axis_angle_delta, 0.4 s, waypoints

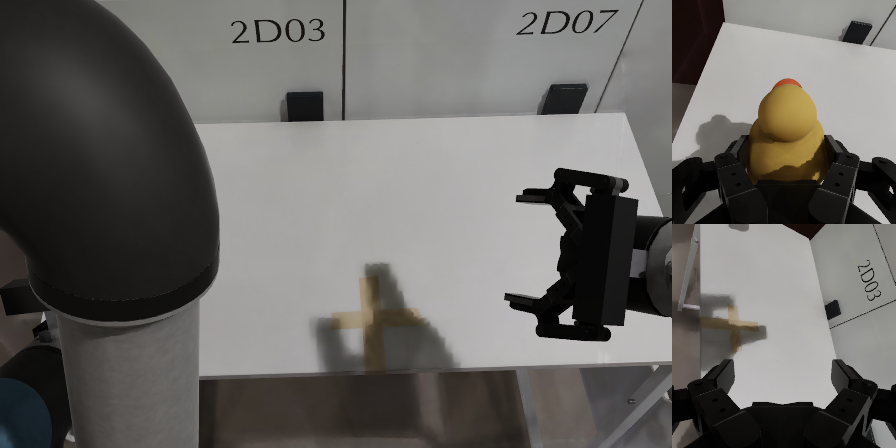R 412 -128 215, 56 49 -67, 81 -15 57, 85. L 445 269 80, 76 -12 -64, -1 -99 17, 64. Camera 61 59 769, 57 -2 -82, -4 -100 0

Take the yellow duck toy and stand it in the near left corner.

right position: 0.0 -0.1 0.1; rotation: 0.54 -0.10 -0.84 0.3; gripper: 8.5
left position: -0.3 6.8 -4.8; rotation: 1.00 0.02 0.02 10.0; gripper: 2.4
